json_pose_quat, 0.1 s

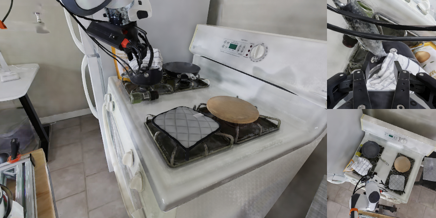R 509 204 174, 36 33 -87, -34 92 20, 45. Camera 225 -367 343, 51 68 -52, 81 -58 4
{"arm": {"position": [0.509, 0.204, 0.174], "rotation": [0.212, -0.147, 0.956, 0.140], "gripper": 0.045}}

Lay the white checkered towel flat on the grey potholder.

{"arm": {"position": [0.512, 0.203, 0.179], "rotation": [0.189, -0.024, 0.969, 0.158]}}
